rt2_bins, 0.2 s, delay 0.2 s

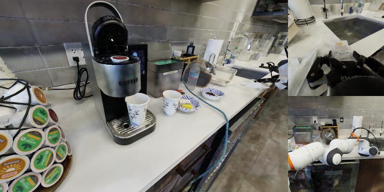R 563 -771 11, 76 -40 -51, -48 -88 -2, 88. Camera 333 618 379, 72 -49 -50, -55 -84 3

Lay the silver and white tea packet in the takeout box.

0 128 128 128 128 128 128 0
